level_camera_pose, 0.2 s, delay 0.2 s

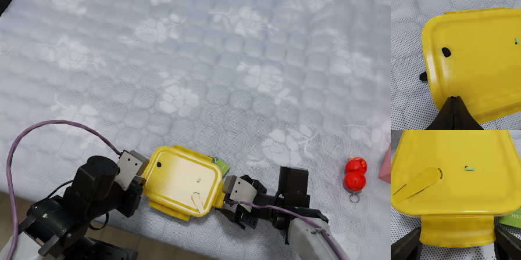R 74 752 129, -75 58 30, 38 0 93, 63. L -130 701 155, 46 77 44, 82 -17 -55, 0. Camera 806, 0 92 38, 100 0 0
R518688282425558530538500593063 L468675289546577544582483445000

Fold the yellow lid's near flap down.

R518688282425558530538500593062 L470673278527582551591496459000
